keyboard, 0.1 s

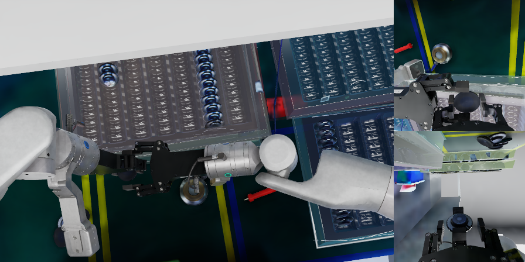R -113 857 122, -97 23 -6, 6 1 -100, 54. L -126 860 124, 34 94 1, -94 34 -5, 40. Camera 1021, 0 98 22, 100 0 0

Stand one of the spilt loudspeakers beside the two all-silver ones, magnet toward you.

R> a2 f1 x1 L> x11
